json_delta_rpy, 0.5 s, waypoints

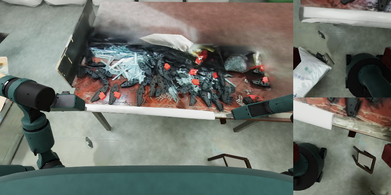R 397 -393 143, 26 5 -97, 20 -98 0, 86. L 419 302 154, 26 0 -96, 1 -100 0, 86. Base. Head 0 60. Camera 166 -2 684, 50 0 -87, -1 -100 0

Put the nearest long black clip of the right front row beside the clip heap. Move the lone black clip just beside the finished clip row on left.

{"right": {"position": {"x": -0.8, "y": -0.4, "z": -0.3}, "rotation": {"roll": 0.2, "pitch": -0.7, "yaw": -0.2}}, "left": {"position": {"x": 0.1, "y": 0.1, "z": 0.0}, "rotation": {"roll": 0.0, "pitch": -0.2, "yaw": 0.1}}, "base": {"forward": 25.2, "left": -1.3, "turn_left": -0.1}, "head": {"pan": 0.0, "tilt": -0.2}}
